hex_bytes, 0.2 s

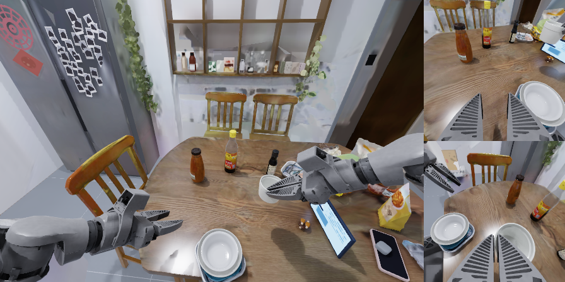R 190 438 373, -59 71 38, 43 -12 89, 7. L -129 515 329, 48 66 57, 81 -9 -58, 54. Base. Camera 671, 0 54 84, 100 0 0

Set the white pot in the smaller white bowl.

81163796C8E4800727FFF800800800800800800896800800800
